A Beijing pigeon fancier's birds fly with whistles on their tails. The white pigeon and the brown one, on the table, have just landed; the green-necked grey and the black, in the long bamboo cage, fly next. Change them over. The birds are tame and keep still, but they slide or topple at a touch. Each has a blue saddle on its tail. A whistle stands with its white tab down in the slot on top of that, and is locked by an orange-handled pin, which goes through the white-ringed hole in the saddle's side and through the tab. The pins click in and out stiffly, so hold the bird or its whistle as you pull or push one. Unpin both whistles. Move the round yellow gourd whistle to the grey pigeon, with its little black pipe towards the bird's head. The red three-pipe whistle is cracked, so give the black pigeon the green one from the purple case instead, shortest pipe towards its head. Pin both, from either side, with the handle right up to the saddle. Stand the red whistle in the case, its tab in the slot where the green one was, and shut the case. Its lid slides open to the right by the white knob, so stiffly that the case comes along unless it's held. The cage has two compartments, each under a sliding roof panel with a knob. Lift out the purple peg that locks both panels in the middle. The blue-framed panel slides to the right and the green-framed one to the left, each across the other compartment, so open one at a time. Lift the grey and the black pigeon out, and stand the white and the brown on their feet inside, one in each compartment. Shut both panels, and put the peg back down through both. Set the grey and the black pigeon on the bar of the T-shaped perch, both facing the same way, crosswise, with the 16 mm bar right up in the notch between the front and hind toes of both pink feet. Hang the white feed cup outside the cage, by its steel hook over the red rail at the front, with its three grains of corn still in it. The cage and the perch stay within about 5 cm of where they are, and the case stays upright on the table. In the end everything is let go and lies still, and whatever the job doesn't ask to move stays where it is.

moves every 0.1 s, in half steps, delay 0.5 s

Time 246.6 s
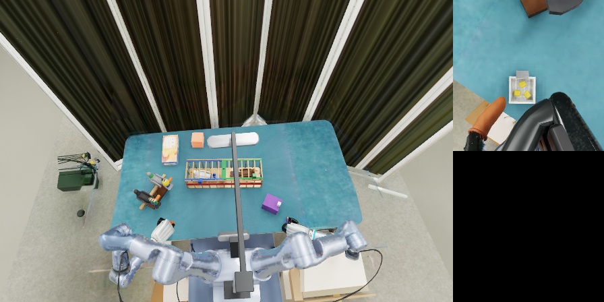C559 R576827334496594534400499491033e614740297 L409816327478593528580500560056e390734301

L496514496e495508482
L496514498502500502500e495506484
L498508498
L500504498
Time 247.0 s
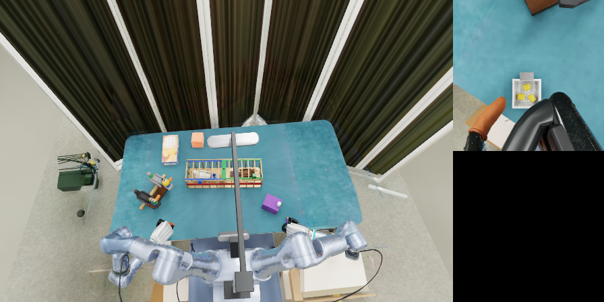C559 R576827334496594534400499491033e614740297 L407820326478593529580500560056e390737298

L504502498
L504502498
L504502498
L504502498
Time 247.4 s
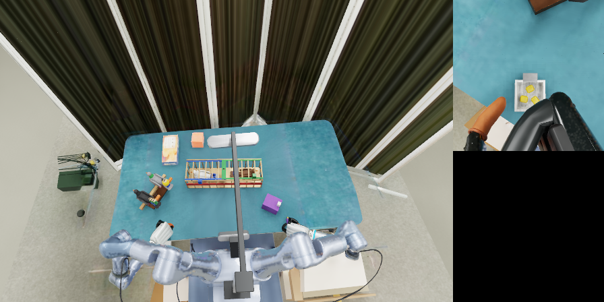C559 R576827334496594534400499491033e614740297 L406822326477592530580500560056e390739295

L504502500
L504502500
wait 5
R499516508 L500520500
R499530516 L500540500
R493528518 L500540498
R493520516 L500530498
R495510510502500500464 L498514500500500500460
R496504504502500500464 L498504500500500500460
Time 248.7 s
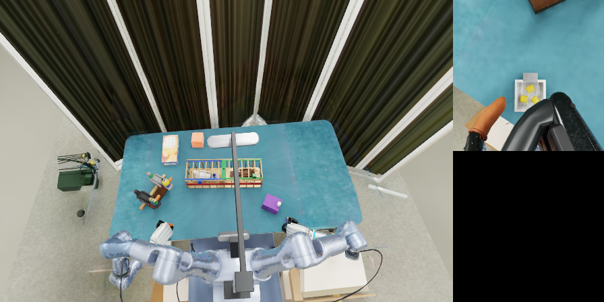C559 R576828334497594534400500491033e614741297 L406823326477592531580500560056e390740295

R498500502500500500485 L498500500500500500464
R498500500500502500485 L498500500500500500464
R500502500500502500485 L498500500500500500464
R504492500 L498488500
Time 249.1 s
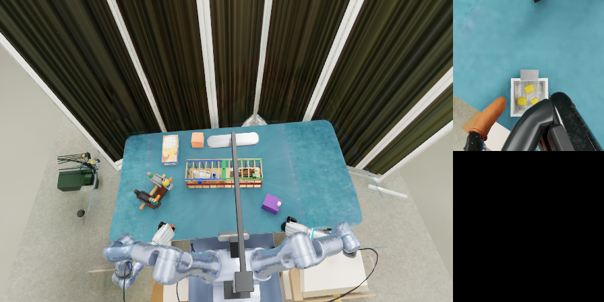C559 R576832337497594534400500491026e611746298 L407830326477592531581500559048e392744293

R502480500 L498476498
R504456502 L496450500
R504438502 L496432500
R506460502 L496452502
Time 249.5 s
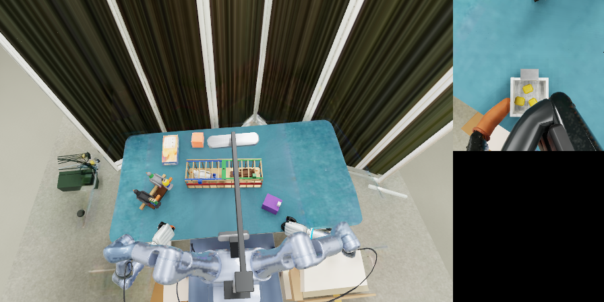C559 R575832337496594534400499491019e611746298 L407830326477592531581500559041e392744293

R506490498 L496482502
R502506498
R500504498
R502504498
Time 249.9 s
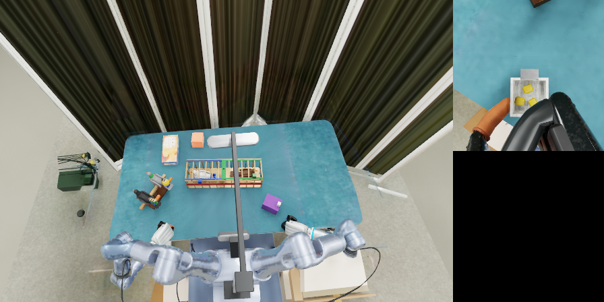C559 R575825337496594534400499492019e614740299 L407823326477592531581500559041e391741294

hold
R502504498
hold
hold
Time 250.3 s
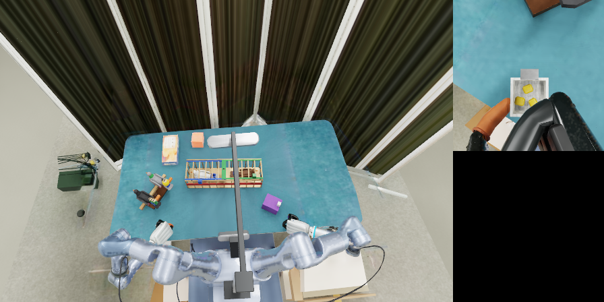C559 R575822337497594534400499492019e616734300 L407819326477592531581500559041e390737296

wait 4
R485476511494506506490 L523500516500506500490
R470452522487512511490 L546498531500512500490
R468436534487514511490 L560496538500516498490
R484462523494508506490 L539498523500510498490
R482462525493510508490 L540500525500510498490
R470454528487514511490 L552500532500514500490
R464442536487514513490 L561498540500516500490
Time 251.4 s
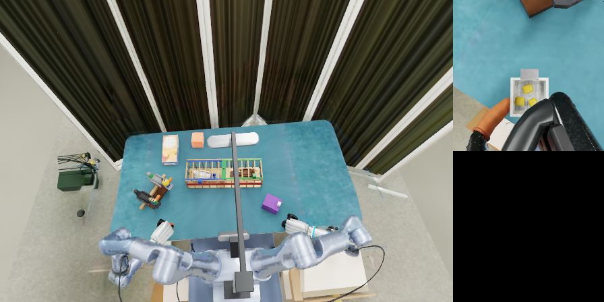C559 R573819337495595531400496495019e616732301 L409819328477592531582501557041e390736298

R468450536485514511490 L561500540500514500490
R466454536485516513490 L561498540500516498490
R466456536487516513490 L560498538500516498490
R466460534487516513490 L560498538500516500490
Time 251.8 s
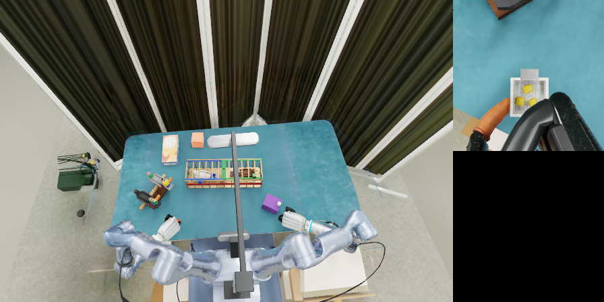C559 R568810342490597524401489503019e617722304 L418819334481592534587500549041e393735306

R464462534485516513490 L564500538500516500490
R464464534485516513490 L562498538500514500490
R466466534487516513490 L562498538498514498490
R464470534485516513490 L563498540498516498490
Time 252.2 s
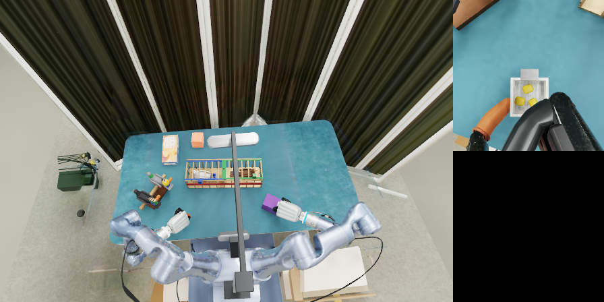C559 R560800348483597514403481516019e616713307 L430818342485592536592500539041e399732315

R464474532485516513490 L559498540500516500490e528484526
R464478534487516513490 L560500538502516500490e528484524
R462482534485516513490 L559498540502516500490
R462482532485516513490 L559498540500516500490
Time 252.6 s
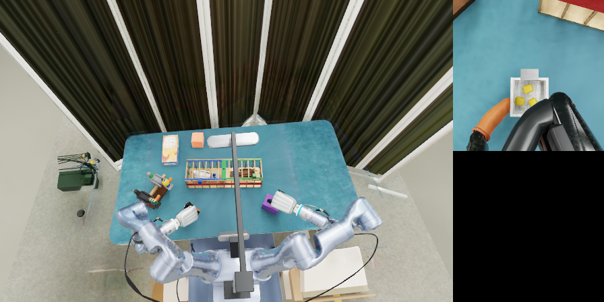C559 R553793354474596506408474529019e614707309 L442817350489592537596500529041e405729322

R462486532485516513490 L559498540500516500490
R462490534485516515490 L561498542502516500490
R462490532485514515490 L559498540502516500490
R454492535481518517490 L539498543500510500490
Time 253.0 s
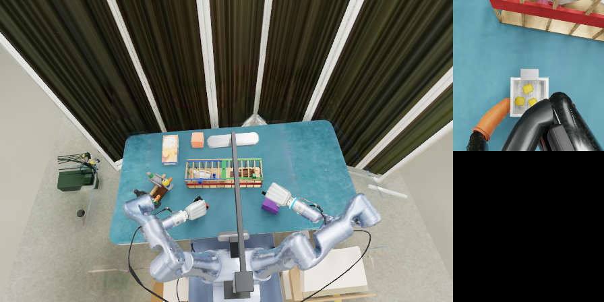C559 R545789360465594499415469542019e612704312 L454817357493592538598500518041e412726328

R445492540479522521490 L521500546
R439494542476524522490 L511500539502504500490
R441498544476524522490 L510502531
R439500544476522522490 L509502521
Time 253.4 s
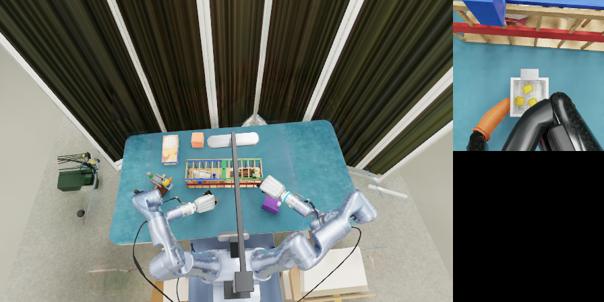C559 R538786366456590494424466555019e610704316 L466816366498592539600500506041e419724333

R439500544477522520490 L507502515
R439500544477524520490 L503502508
R439500544476524522490 L504502502
R443500546478524523490
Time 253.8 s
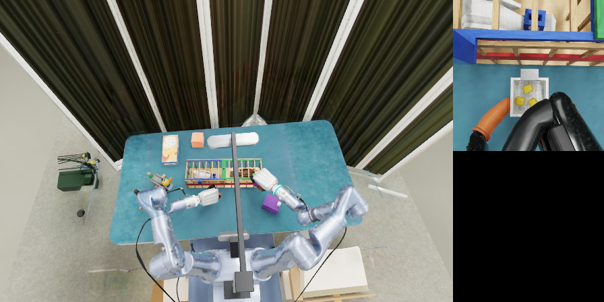C559 R528785374443581489438466571019e606708322 L470816374499592539600500502041e424723335

R443498548478524523490
R441500546479524521490
R441500546479524521490
R441504544476526522490
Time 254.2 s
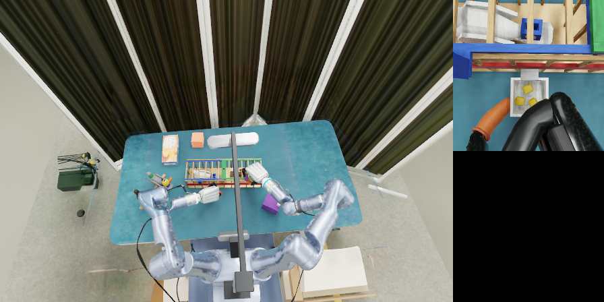C559 R516786383430570486456472585019e597712331 L471816376500592540600500502041e425724335

R441506546476526522490
R441508538479522521490
R448508533481518519490
R460508525485514513490
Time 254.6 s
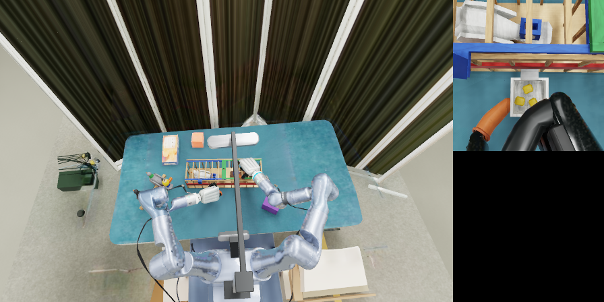C559 R504787392418556489474482595019e587715338 L471816376500592540600500502041e425724335

R475514516491508507490
R483520507496504506490
R490524503496504504490
R494520504
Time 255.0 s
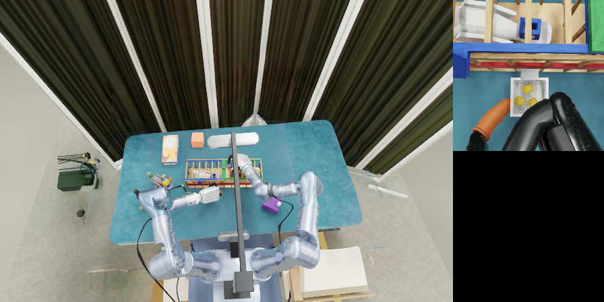C559 R494788401409542496493494600019e576718343 L472816376500592540600499502041e425724335

R494516504498502502490
R492512503
R494512504498502502490
R496510504
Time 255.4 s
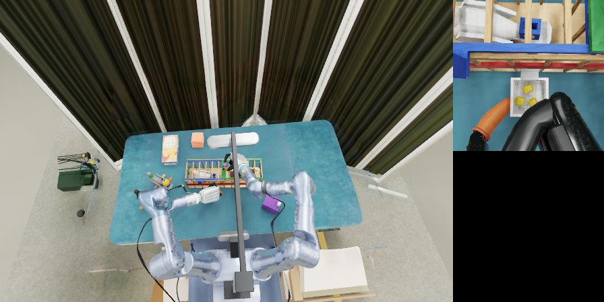C559 R489792404407537499499500600019e571721344 L472816376500592540600499502041e425724335

R494512504498502504490
R494506502
hold
hold
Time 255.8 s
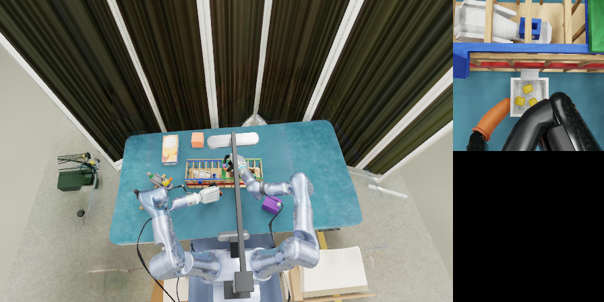C559 R488795404407536500500501600019e569724344 L472816376500592540600499502041e425724335

hold
hold
hold
hold
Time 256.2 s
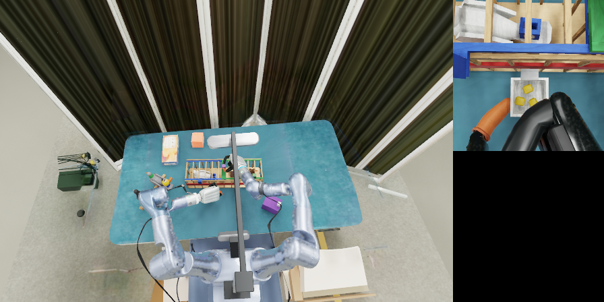C559 R487797405406535500501503600019e568726344 L472816376500592540600499502041e425724335

R500502502 L497500508
R502506502 L497500516
R502508502 L497498520
R500512500 L499500516
R500512500 L501500512
R502516498 L501500508
R506518498 L500508504
R508522499 L498514504
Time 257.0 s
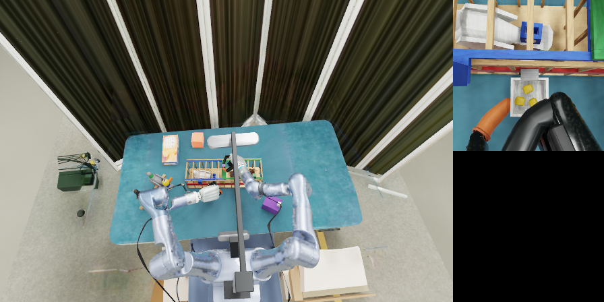C559 R487797405406535500501502600019e568726344 L471816378500592539600499503041e425724335

R512522499 L498516504
R514522499496502496490 L498514504
R516522497496502494490 L498512504
R518522497496502494490 L498512504
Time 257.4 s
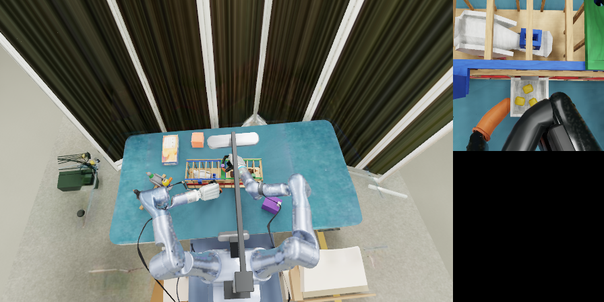C559 R486798405406534500500501600019e568727344 L471816380500592539600499502041e426725335

R518522497496502496490 L496514504
R518522497496502496490 L496510504
R518522497496502496490 L496504502500500502526
R516522497496502496490 L496502502500500502526
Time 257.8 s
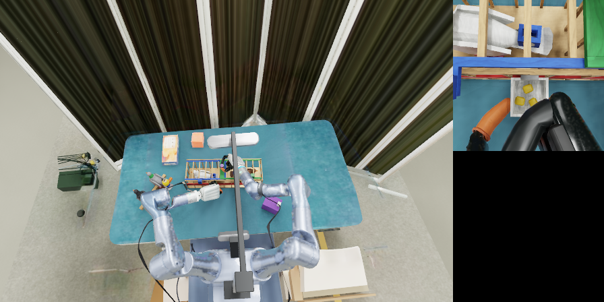C559 R485798405406533499500501600019e568728344 L472819380500592539600499502041e426728335

R516522497496502496490 L496502502500500502521
R516522497496502496490 L498500502500500502506
R516522497496502496490
R516522497496502496490
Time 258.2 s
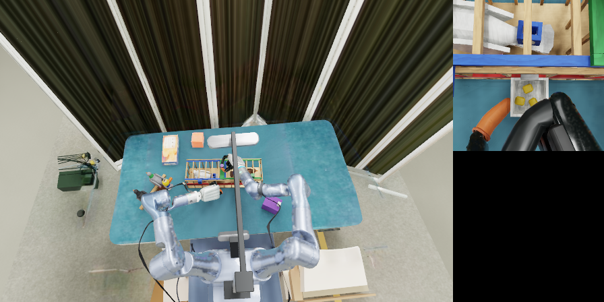C559 R485798406406533499499501600019e568728344 L472821380500592539600499501041e426730334

R516522497496502496490 L496498502
R516522497496502496490 L496498502
R516522497496502496490
R516522497496502496490
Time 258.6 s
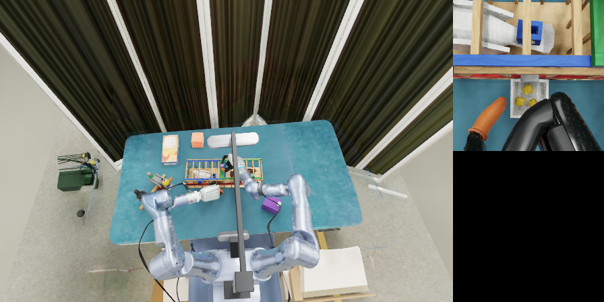C559 R485798406406533499499501600019e568728344 L472821380500592539600500501056e426730334

R516522497496502496490
R516522497496502496490
R516522497496502496490
R516522497496502496490
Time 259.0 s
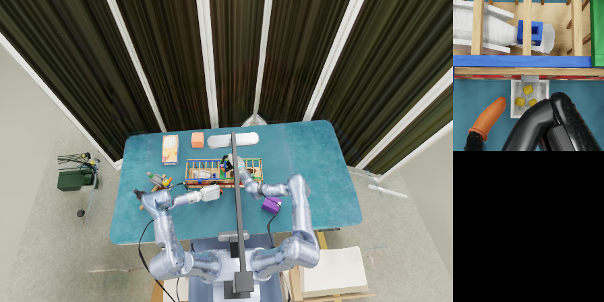C559 R485798406406533499499501600019e568727344 L471821380499592539600500502056e426729335

R516522497496502496490
R516522497496502496490
R516522497496502496490
R516522497496502496490
R516522497496502496490
R516522497496502496490
R516504497496502496490 L501492484
R518490497496502496490 L500486472
R510480497 L500484470
R502482502 L499490484
R502494506 L501488492
R504504502 L500484494
R502504502498502498490 L500484494
R502506500 L500486494
R502504502 L500486494
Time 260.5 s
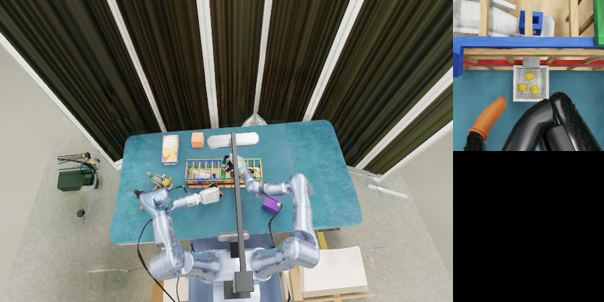C559 R487796405406535499500503600019e569725344 L471819376499592539600501501056e425726335

R504504502 L500486494
R504504502 L500488494
R502504500 L500492496
R504504502 L500496500
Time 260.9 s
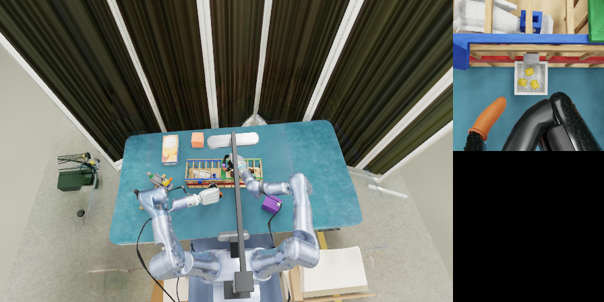C559 R487796405406535499500503600019e568724344 L471816374499592539600501501056e425723335

R504502502
hold
hold
hold
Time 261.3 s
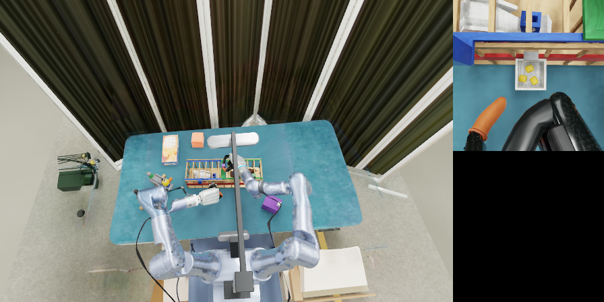C559 R487796405406535499501504600019e568724344 L471814373499592539600500502056e425721335

R500502500
R498500500
R498504500
R498506500
R498508500
R500510502
R502512502
R502512500
R504514500
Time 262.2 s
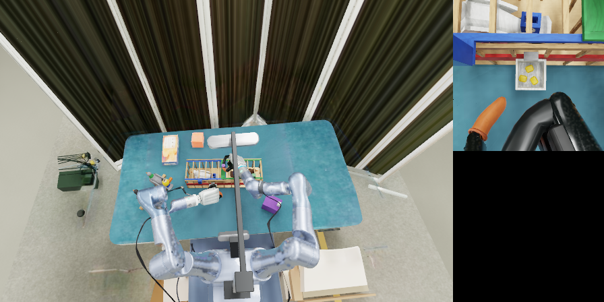C559 R487797405407536499501504600019e568725344 L471814373499592539600500502056e425721335

R504512500
R502510500
R504510500
R504510498
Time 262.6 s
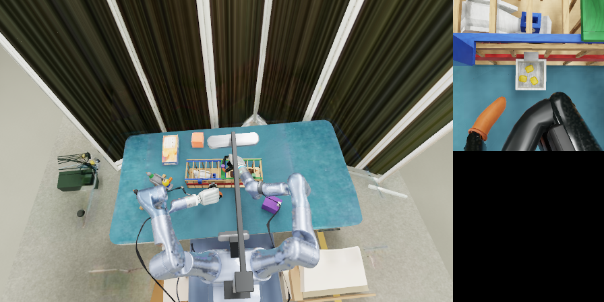C559 R487799405406535499501503600019e567726344 L471814373499592539600500502057e425721335

R504510498
R504510498
R504510498
R504510498
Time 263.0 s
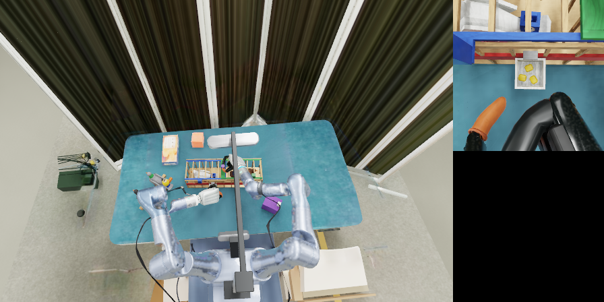C559 R486799405406535500501503600019e567727344 L471814373499592539600500502057e425721335

R504510498
R504510498
R504510498
R504510498
R504510498
R504510498
R504514498
R504516498
R506518496
R506520494
R506520494
R508520495
R509520493
R509518493
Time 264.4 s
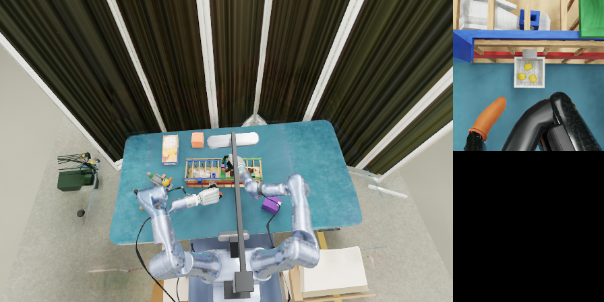C559 R486799406406535500501502600019e567728344 L471814373499592539600500502057e425721335

R509518493
R509520493
R509520493
R509518493
R509518493
R509520493
R509520493
R509518493
R509518493
R509522493
R509526493
R509526493
R509528493
R500500500500500500490
R500500500
R502496502
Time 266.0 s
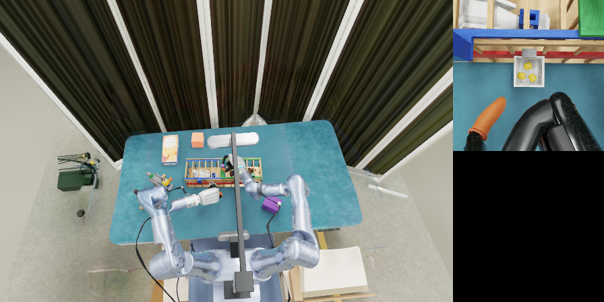C559 R486799406406534500500501600019e567728344 L471814373499592539600500502057e425721335

R500496500
R500494500
hold
hold
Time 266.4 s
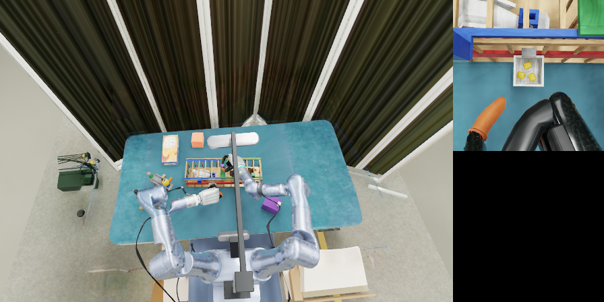C559 R486799406406534500500501600019e567728344 L471814373499592539600500502057e425721335

hold
hold
R498502500
R498506498
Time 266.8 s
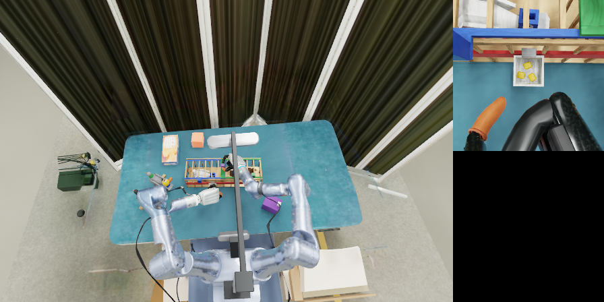C559 R486798406406534500500501600019e567727344 L471814373499592539600500502057e425721335

R500504498
R504504498
R504506500
R502508500
R500510500
R500510498
R500508498
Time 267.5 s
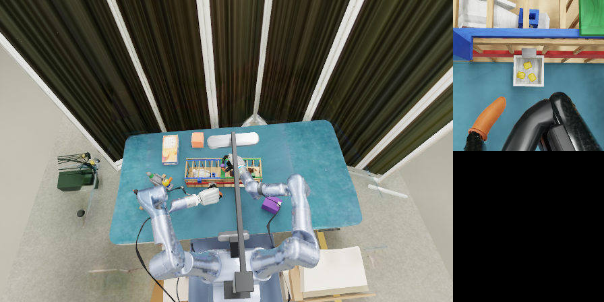C559 R486799406406534500500501600019e567728344 L471814373499592539600500502057e425721335

R500506498
hold
hold
hold
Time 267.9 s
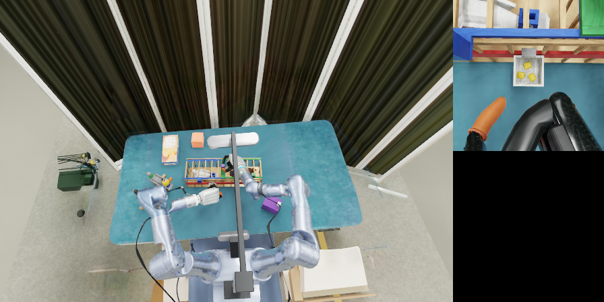C559 R486800406406534500500501600019e567728344 L471814373499592539600500502057e425721335

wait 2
R500500500500502500526 L483480485500500498533
R500500500500502500526 L464460472500500500533
R500500500500500500518 L458458471500498500519
R500498502500500500505 L460456473500498500505
L458454467
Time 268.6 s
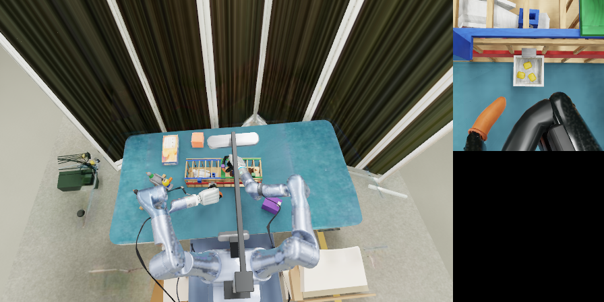C559 R486800406406534500500501600019e567729344 L471814373499592539600500502057e424720335

L460456471
L464462474
L466464476
L471470480
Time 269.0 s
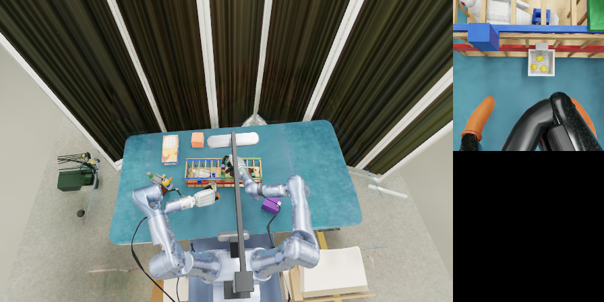C559 R486801406406534500500501600035e567729344 L465807368499592539600500502087e421715334

L479476485
R508472501 L487484489
R516448501 L489488491
R530434498502502500530 L492494495
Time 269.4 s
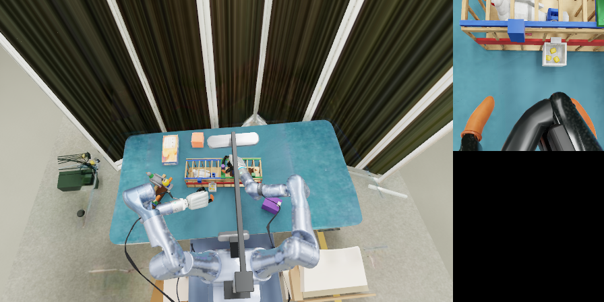C559 R486801406406534500501502600035e567729344 L458799362499592539600500502087e416707332

R541436491502502500530 L496498498
R541448491500502500517
R547452487502502498531
R550454477502502498530
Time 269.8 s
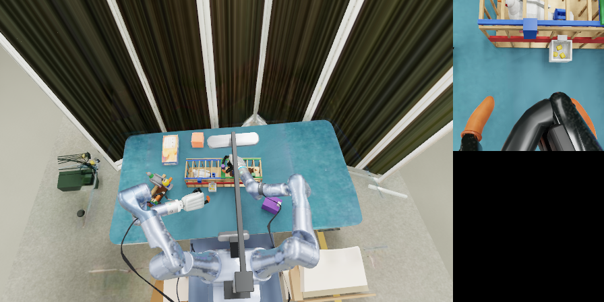C559 R487798405406534499500502600035e569726344 L454794360499592539600500502087e414704330

R551458479500504500517
R535474490500504500505
R529480492
R527480488
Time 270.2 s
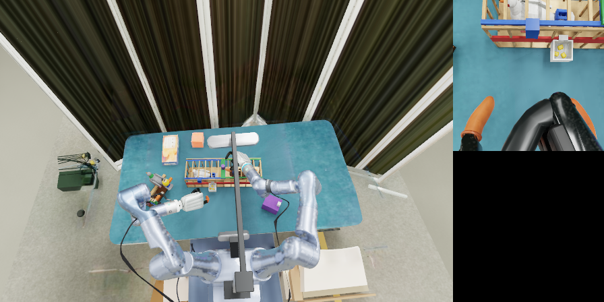C559 R493786403406534499499502600067e576716343 L453794359499592539600500502087e414703329

R529478492
R522482493
R518486493
R515490493
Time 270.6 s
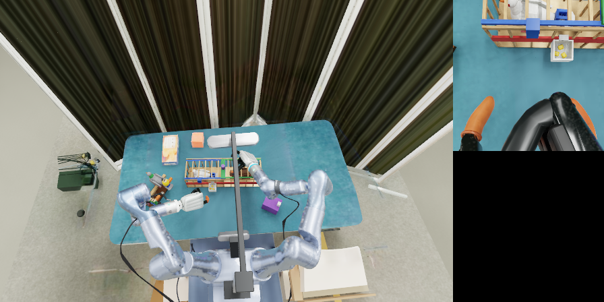C559 R500779399406534499500501600086e583709340 L453794359499592539600500502087e414703329

R512492495
R510492495
R510492495
R511492493
